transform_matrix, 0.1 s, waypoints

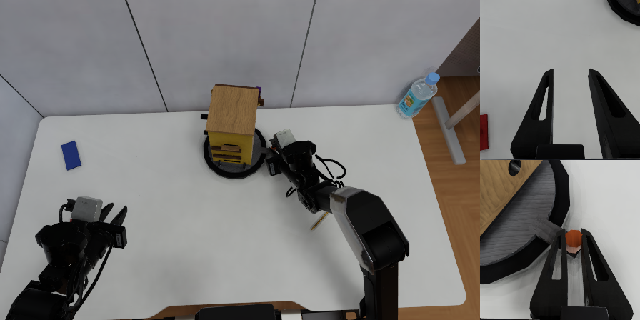R 495 -126 36, 78 32 -53, 38 -93 0, 14. L 290 258 180, 82 -20 -53, -24 -97 0, 32. Camera 72 -12 879, 42 -1 -91, -5 -100 -1
right matrix: 0.493 0.379 0.783 0.495 0.201 -0.925 0.322 -0.126 0.847 -0.002 -0.532 0.036; gripper: 0.014
left matrix: 0.514 -0.243 0.823 0.290 -0.132 -0.970 -0.204 0.258 0.847 -0.004 -0.531 0.180; gripper: 0.032

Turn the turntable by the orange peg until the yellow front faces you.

right matrix: 0.495 0.373 0.785 0.503 0.199 -0.928 0.315 -0.128 0.846 0.000 -0.533 0.035; gripper: 0.000
left matrix: 0.515 -0.256 0.818 0.290 -0.136 -0.967 -0.217 0.258 0.846 0.000 -0.533 0.180
